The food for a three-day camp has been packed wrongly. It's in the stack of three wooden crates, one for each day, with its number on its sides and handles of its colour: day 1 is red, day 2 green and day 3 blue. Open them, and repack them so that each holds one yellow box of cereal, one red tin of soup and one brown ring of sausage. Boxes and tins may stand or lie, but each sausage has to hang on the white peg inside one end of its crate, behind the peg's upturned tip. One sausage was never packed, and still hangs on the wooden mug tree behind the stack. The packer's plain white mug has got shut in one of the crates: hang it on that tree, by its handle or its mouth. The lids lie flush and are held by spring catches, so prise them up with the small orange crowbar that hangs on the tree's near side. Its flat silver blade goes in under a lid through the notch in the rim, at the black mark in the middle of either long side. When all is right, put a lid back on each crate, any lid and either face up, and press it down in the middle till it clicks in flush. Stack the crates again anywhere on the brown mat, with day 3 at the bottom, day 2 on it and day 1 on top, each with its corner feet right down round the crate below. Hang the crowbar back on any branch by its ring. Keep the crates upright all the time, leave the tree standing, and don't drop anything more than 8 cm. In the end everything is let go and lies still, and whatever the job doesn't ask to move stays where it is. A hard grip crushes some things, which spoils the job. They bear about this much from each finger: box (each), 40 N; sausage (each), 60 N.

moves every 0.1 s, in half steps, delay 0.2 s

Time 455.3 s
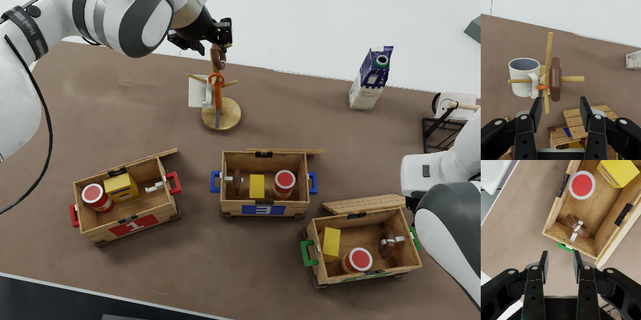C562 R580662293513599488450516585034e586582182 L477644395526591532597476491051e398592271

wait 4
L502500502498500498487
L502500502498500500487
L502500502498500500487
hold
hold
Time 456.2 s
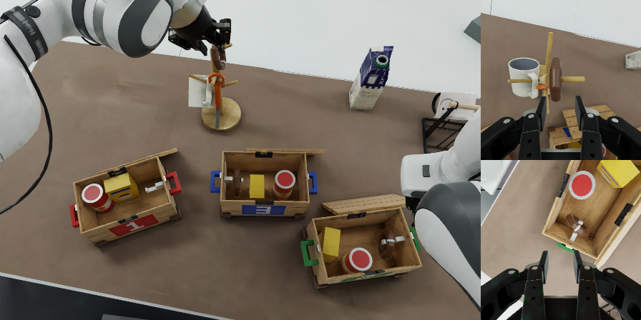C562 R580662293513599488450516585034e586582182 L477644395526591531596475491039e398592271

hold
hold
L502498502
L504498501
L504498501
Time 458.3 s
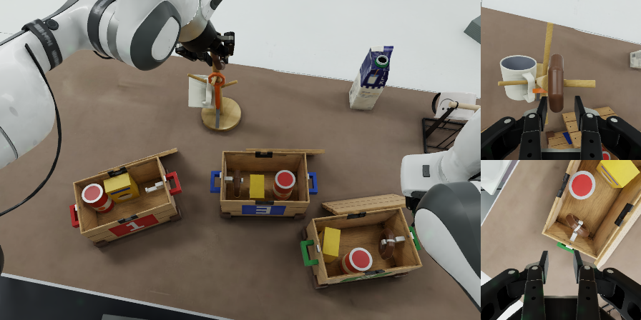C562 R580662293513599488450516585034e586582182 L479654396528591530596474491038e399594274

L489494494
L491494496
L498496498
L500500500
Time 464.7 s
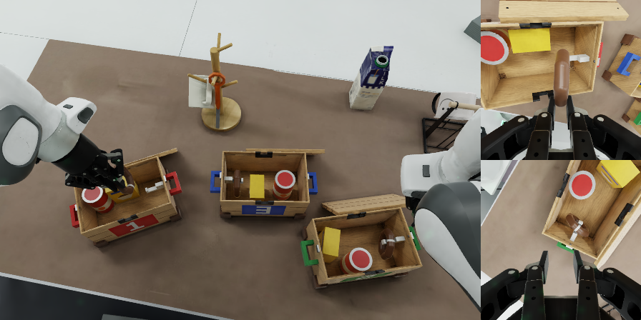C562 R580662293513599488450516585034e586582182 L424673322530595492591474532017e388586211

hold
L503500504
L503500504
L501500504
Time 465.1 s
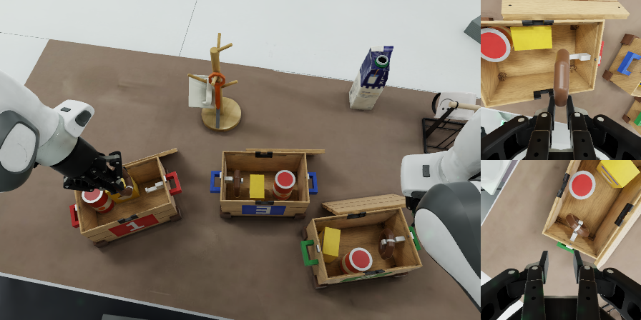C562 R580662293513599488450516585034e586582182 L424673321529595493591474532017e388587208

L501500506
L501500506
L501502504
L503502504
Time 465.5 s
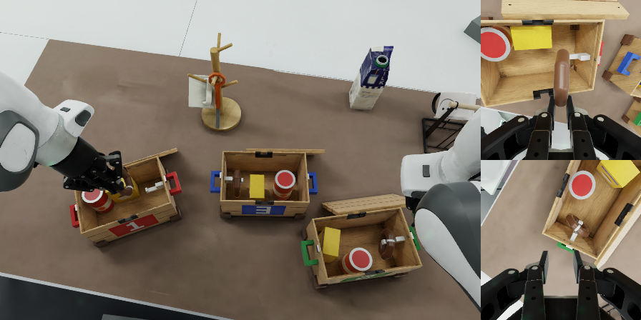C562 R580662293513599488450516585034e586582182 L424673321530595493591474532017e388586209

L503502504
L507524507
L512546508498498500490
L516568509
L517586505
L519590502498498502490
L516590501
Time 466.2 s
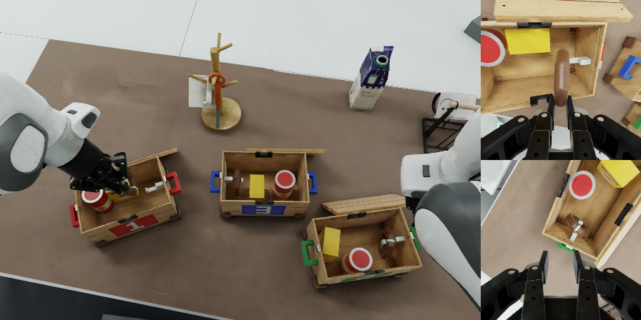C562 R580662293513599488450516585034e586582182 L425678322530595493591474533017e388585212

L515576501
L510562500
L510540500
L510522500
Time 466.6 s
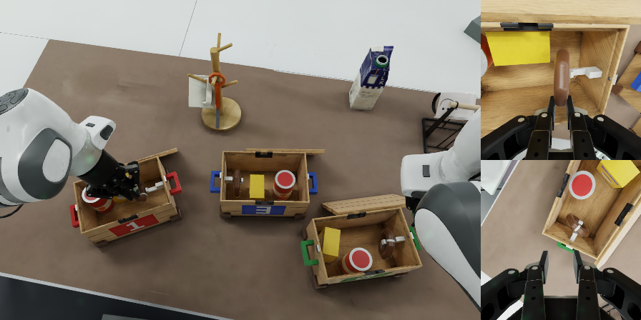C562 R580662293513599488450516585034e586582182 L428691323529595492590475535017e388584218

L519510502
L530504506
L539502511
L543500514
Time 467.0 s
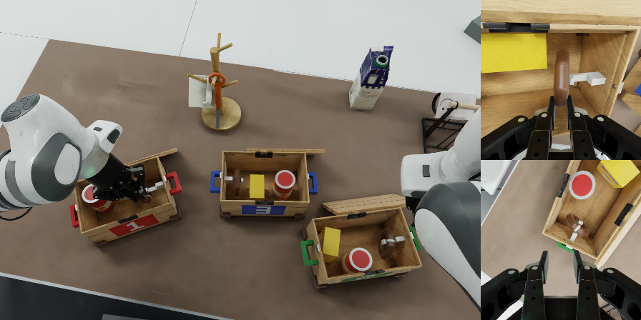C562 R580662293513599488450516585034e586582182 L430694323529595492590475536017e389583221

L542498516
L538498517
L527500515
L521502512
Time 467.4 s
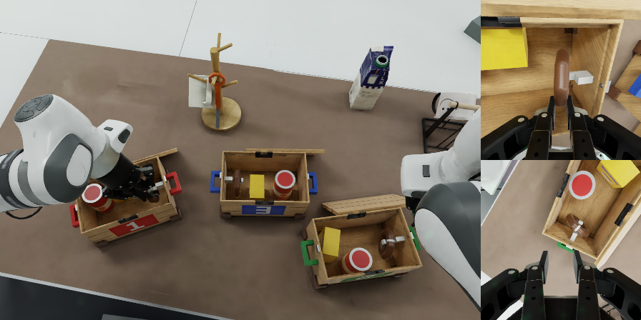C562 R580662293513599488450516585034e586582182 L435695324529595492590475535017e389583223

L512508510
L509514506
L507518505
L507520503
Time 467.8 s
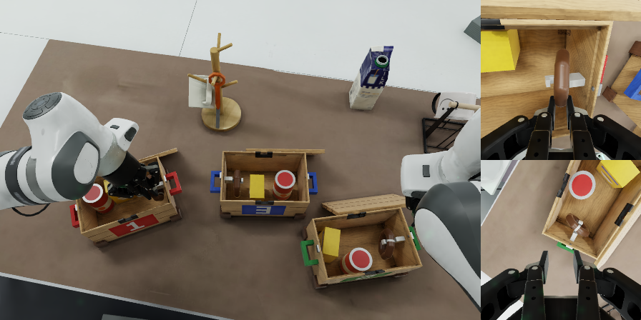C562 R580662293513599488450516585034e586582182 L437696326529595492590475535017e390583226

L504516501
L504510499
L502506500
hold
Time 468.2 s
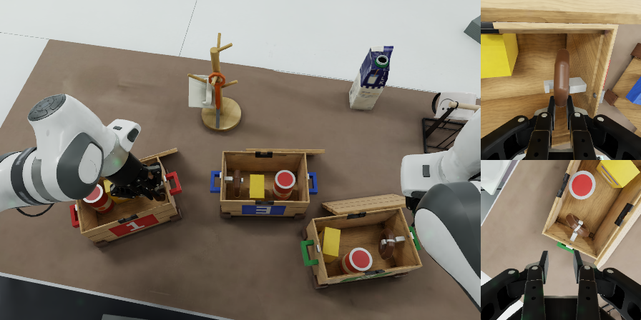C562 R580662293513599488450516585034e586582182 L438698326529595492590475535017e390583228

hold
hold
hold
hold
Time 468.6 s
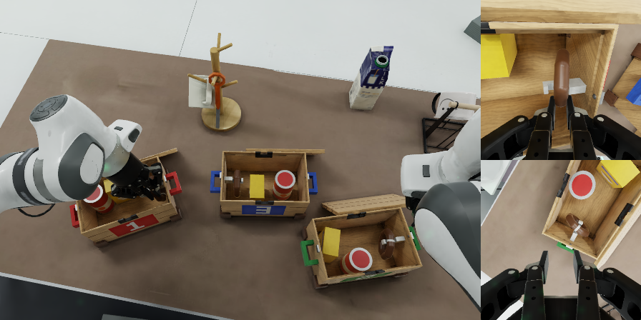C562 R580662293513599488450516585034e586582182 L438698326529595492590475535017e390583228

hold
R474504513501502506500 L498500498500500500518
R446510525504502509500 L498500498500500500518
R399518548508502519500 L498500500500500500518
R360526566511502526500 L498500500500500500511
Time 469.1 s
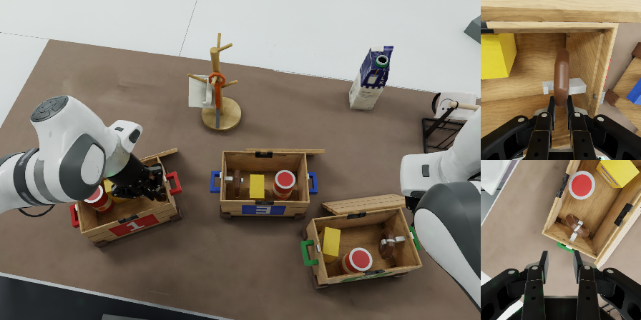C562 R579662293512599488450516585034e586582182 L438698326529595492591475534020e390583228

R338532579512502532500
R331532582512504532500
R331532584512504532500 L492484502
R331530584513504534500 L488468502
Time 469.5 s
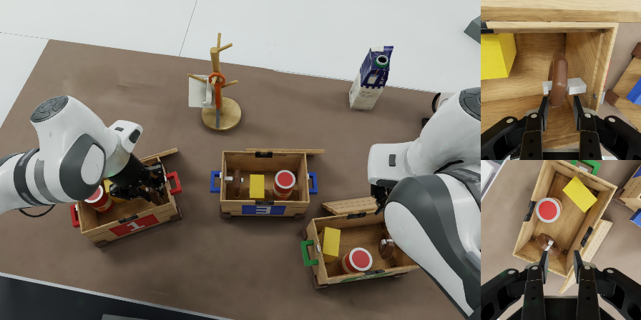C562 R561665301501600494449506586034e585581189 L438698326529595492591475534035e390583228

R331528584515504534500 L480438504
R333528584515504534500 L474410503
R333526584515506534500 L468396502
R333526584513506534500 L464396501
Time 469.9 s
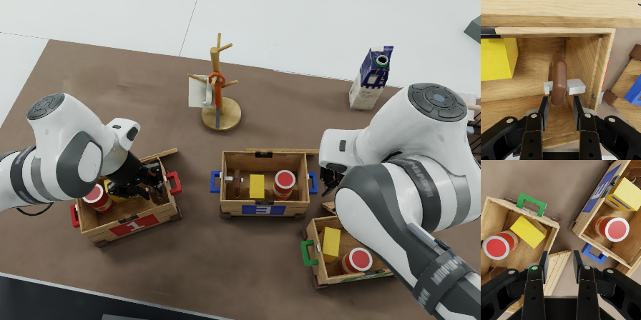C562 R536670313486599500450493586034e582581200 L437696327530595492590474535035e390583227

R333524586513506534500 L467426498
R334524588513506534500 L473456495499502506500
R332524590515506534500 L478480494498502509500
R333524592515506534500 L480492494498502509500
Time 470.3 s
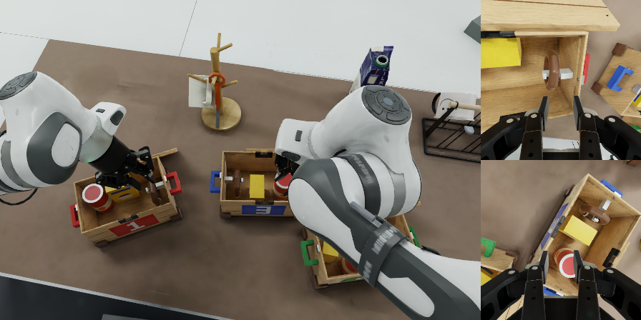C562 R512674323471595507453479586034e577583211 L435683328533594493589471535035e390583221

R333522592515504534500 L480492494498502509500
R333522594515504536500 L481492496498502509500
R335520595515504536500 L483492497497502507500
R336520597517504535500 L489490498
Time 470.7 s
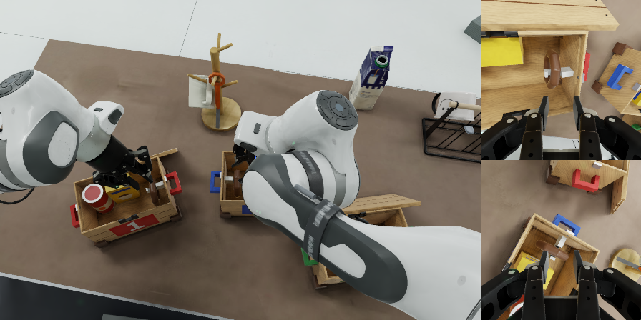C562 R487679334458589514459467585034e569588224 L434683328532595493590472535035e390584221

R341526594517502533500 L496494499
R347528593516502531500
R379536579513502524500
R409538567510502518500 L504500497
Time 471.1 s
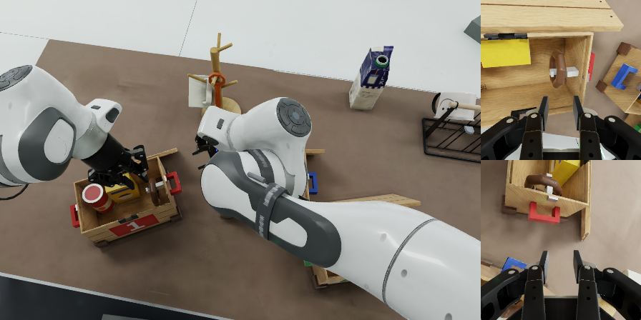C562 R463683345445581520466456583034e561597238 L432682328530595492591475534035e389584221

R448522549507502513500 L504500497
R475502538506502509500
R493486528505502507500
R500478520505500507500
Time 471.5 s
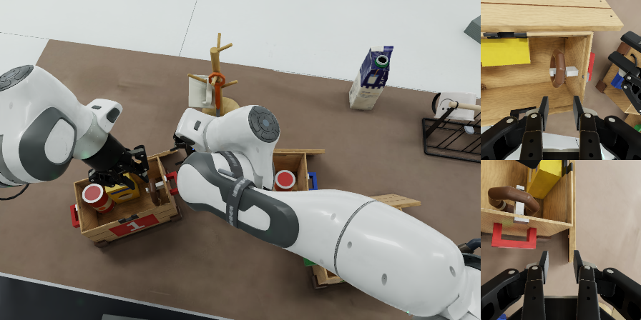C562 R449691351441577522469452582034e554607247 L433682327529595492591475534035e389584221

R503480516505500505500
R504484511505500505500
R504488511505500505500
R505492507
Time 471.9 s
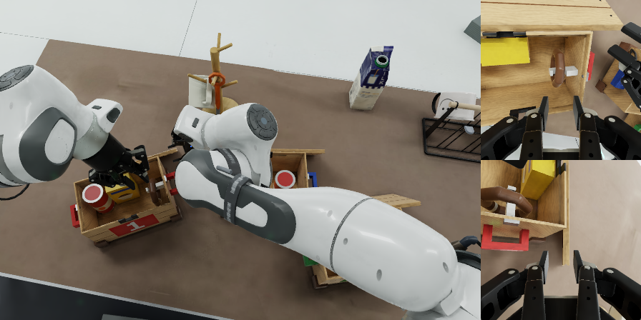C562 R448690353440576523470451582034e553609248 L433682327530595491590475534035e389584221

R505496503
R504500499
R501502496
R501504496
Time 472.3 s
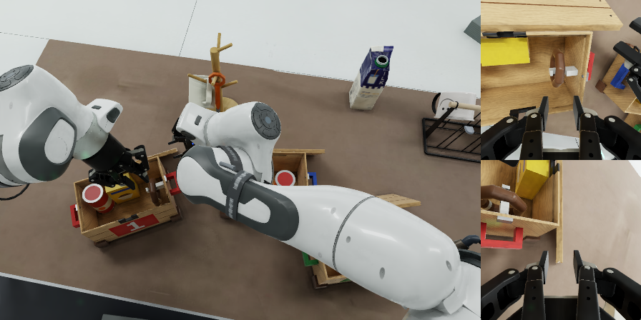C562 R448689355438575525471449581034e554609248 L433681327530595492590475534035e389584221

R501504496
R503504495
R504504497
R504502497
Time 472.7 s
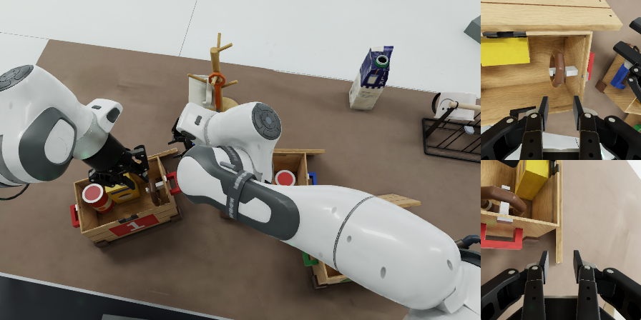C562 R448689355438574525471449581034e554608248 L433681327530595492590475534035e389584221

hold
hold
hold
hold
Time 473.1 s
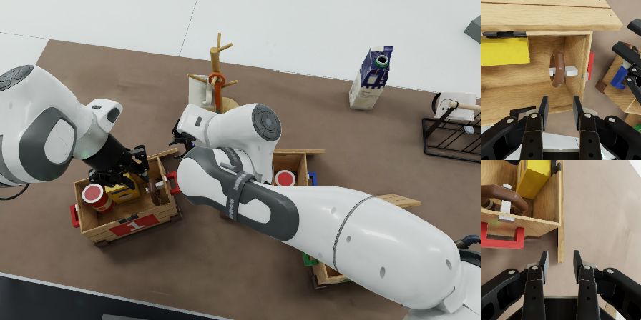C562 R448690354438575525471449581034e554609249 L433681327530595492590475534035e389584221

R490508502
R479520506
R469532510
R462542516
R457544521
R454542527
R460530526
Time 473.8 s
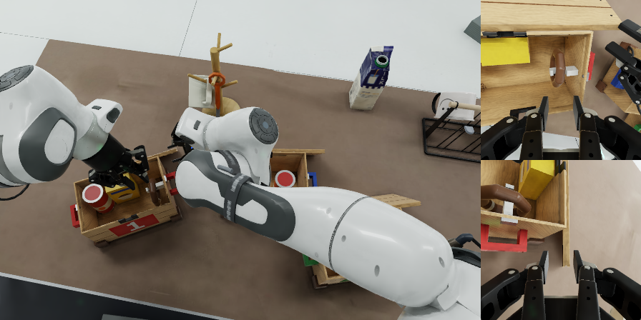C562 R447693354438575524470450581034e553610249 L433682327529595491590475534035e389584220

R470518526
R478508523
R483502520
R485502517
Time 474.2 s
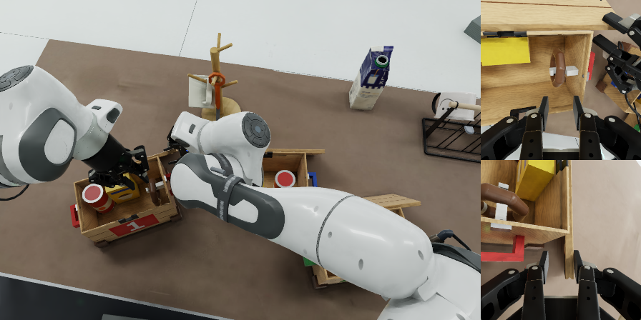C562 R443697355437574524471450581034e551614252 L433682327529595492590475534035e389584220

R487504515
R486506513
R492506510
R495506507
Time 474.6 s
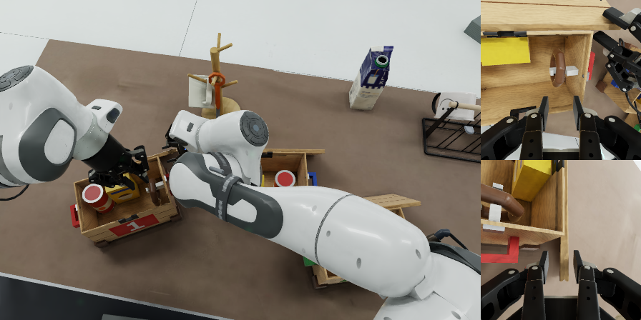C562 R442697356437574524470449580034e550615252 L433682327529595492590475534035e389584220

R501502504
hold
R504496499
R504498497
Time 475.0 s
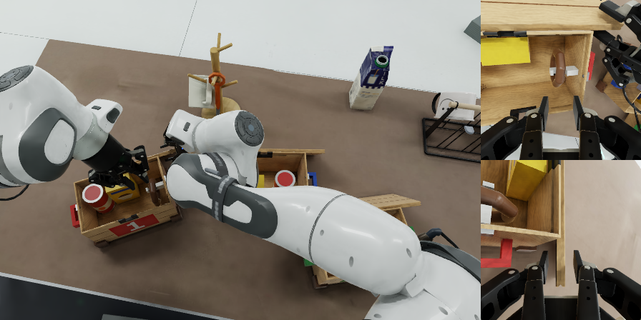C562 R441698357438574525471448581034e549617253 L433682327529595492590475534035e389584220

R503498495
R503500493
R503498495
R503498495
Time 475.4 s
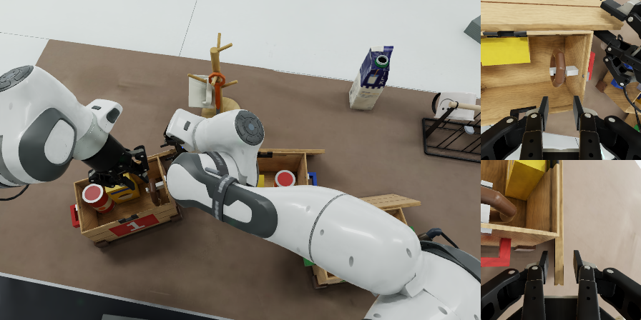C562 R441698357438574525471449581034e549617253 L433682327529595492590475534035e389584220

R503498495
R504498497
R504498497500500500466 L475488499501492504500
R504498497500500500466 L448476496502484508500
R504498497500500500469 L402454489503470516500
R504498497500500500486 L368436481502462520500
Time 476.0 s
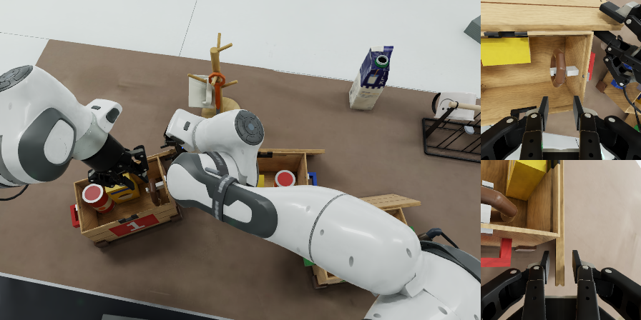C562 R441698357438575525471449581022e549617253 L432681328529595492590475535035e389584219

R504498497500500500489 L346422471502454522500
R504498497500500500489 L339418466501452524500
R504498497500500500489 L338418464499450525500
R504498497 L341422466497450525500
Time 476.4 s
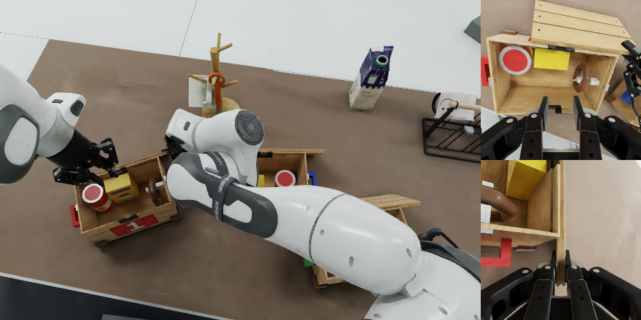C562 R441698357438575525471449581011e549617253 L414673327521598498585483550035e390586211

R501482504 L348424471494452524500
R498466513 L351422476494452524500
R495430515 L381434485493462518500
R492400520 L408446489492468514500
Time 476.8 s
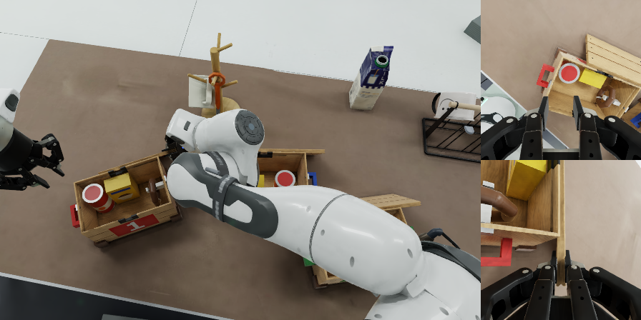C562 R441697357438575525471449581011e549617253 L392663323509600502574491567035e394590201

R487374519 L446464494493480507500
R487362515 L473478499493488505500
R477374476 L488486500494494503500
R467390437499502504490 L494490501494496501500
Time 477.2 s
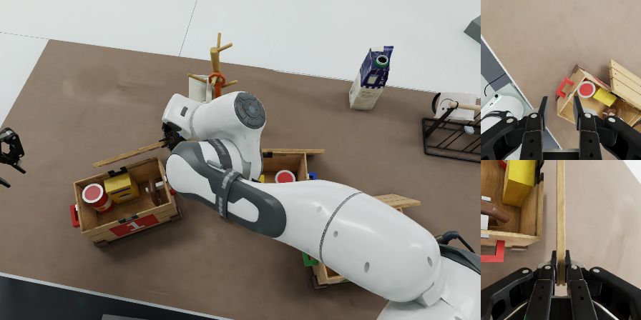C562 R442684358439575524470449581011e550613250 L376655320501600503562497578035e397591200

R458410398497502505490 L494490501494496501500
R456424368497502505490 L494490501494496501500
R463448365497502505490 L494492503494496501500
R472462375499504504490 L495496505
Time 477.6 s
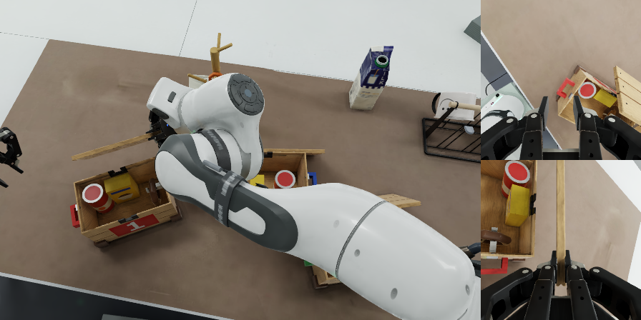C562 R438667350437574524471450582011e552606244 L376655320500600502561498579035e398591201

R486496417501504504490 L497500507
R494522456503504504490 L499504506
R498526488503504504490 L501504506
R494518503501504506490
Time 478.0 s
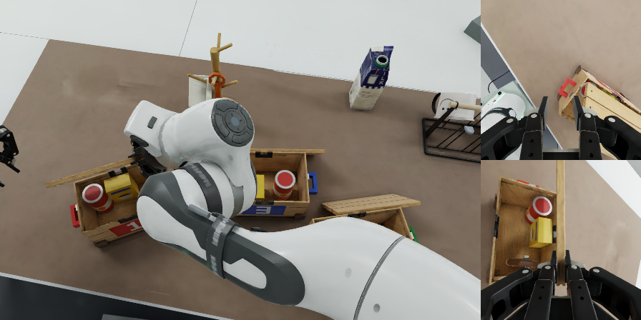C562 R433662333437575522472452583011e554598235 L375654320500600501560500580035e398590202

R489502508501502506490
R487492509502502508490
R486488511503502507490 L499498496
R485488509503502507490 L499498496
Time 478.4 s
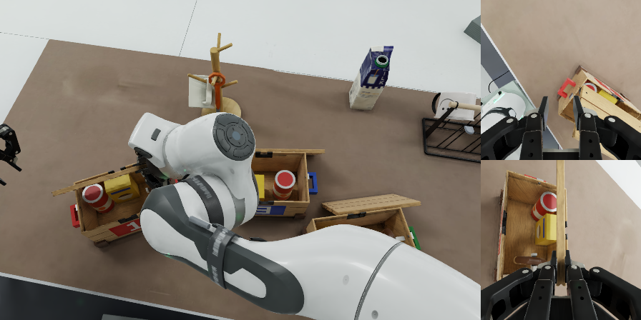C562 R435666331438575523472452583011e555597233 L375654321500600499560500580035e398589204

R485492507501502506490 L499498496
R486496503 L499498496
R491498504 L499498496
R491500506 L499498496
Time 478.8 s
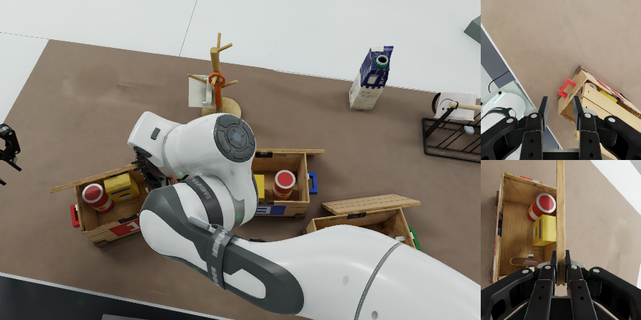C562 R434665332437574524473450582011e555597233 L375654321500600499560500580035e398589204

R493502505 L501498496
R495502505 L501498496
R495500505 L501498496
R495498505
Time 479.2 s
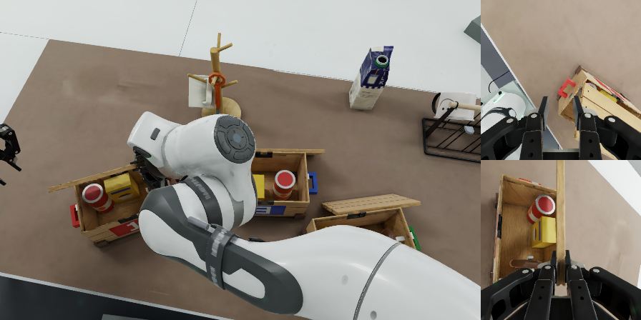C562 R434665331437574524474450583011e555597234 L375654321500600499560500580035e398589204

R496496503
R496496501
R498498500
R500500498 L500504500
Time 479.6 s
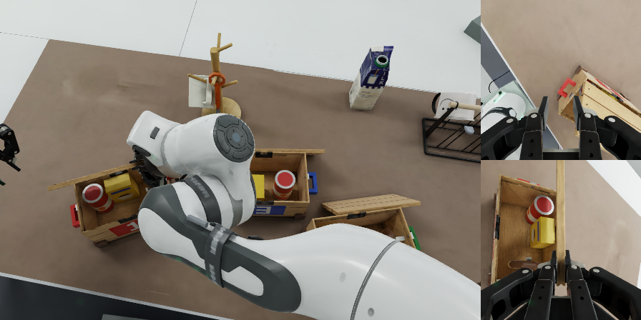C562 R433665332436573524475450583011e554597234 L375654320500600500560500580035e398590203

L500506500
L500506500
L500506500
L500504500
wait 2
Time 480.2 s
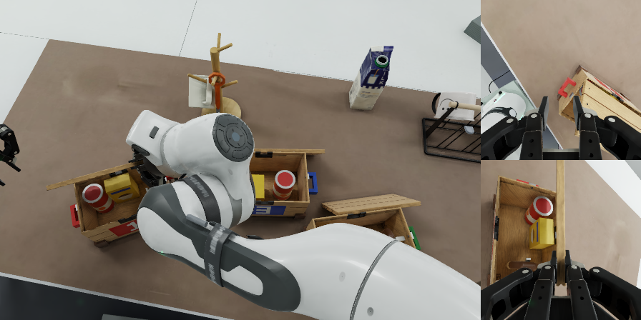C562 R433664332436573524475450583011e554598234 L375654320500600500560500580035e398590203

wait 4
R502508500
R502516500
R502522500
R502528500
R504524501
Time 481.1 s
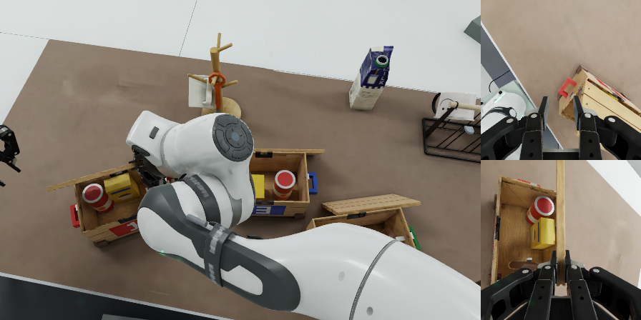C562 R433665332436573524474451583011e554598235 L375654320500600500560500580035e398590203

R504518501
R509510502
R511504504
R515502505
